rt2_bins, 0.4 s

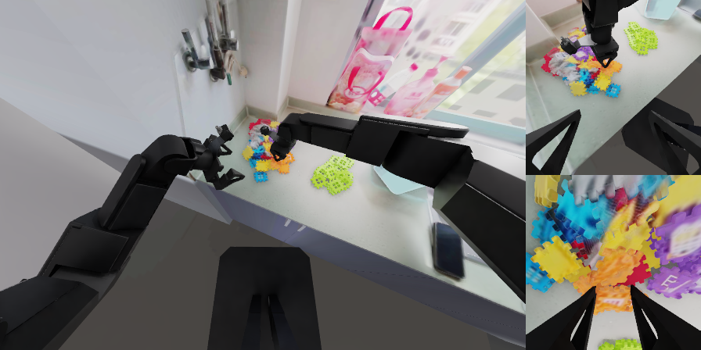R 610 -51 30, 6 9 -99, 84 -55 0, 49. L 470 108 163, 34 -63 -70, -89 -47 -1, 99. Base. Camera 218 23 531, 51 0 -86, 1 -100 1

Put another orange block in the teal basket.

0 126 130 127 128 129 129 146 128 128 128 128 128 128 3 128 128 128
